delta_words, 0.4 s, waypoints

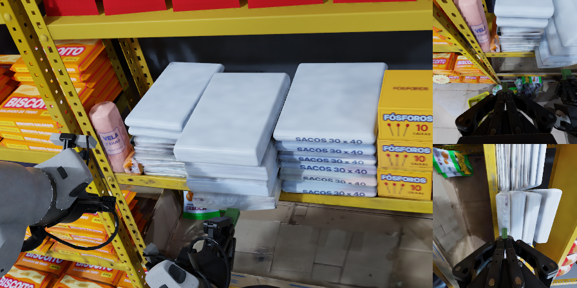R -130 734 697, 34 1 94, 0 -100 1, 0. L -356 677 716, 19 77 61, 95 0 -30, 0. Camera 1056, -13 62 77, 98 21 0

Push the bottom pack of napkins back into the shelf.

R right 9 up 1 away 33 tipaway 0 open 1 L right 0
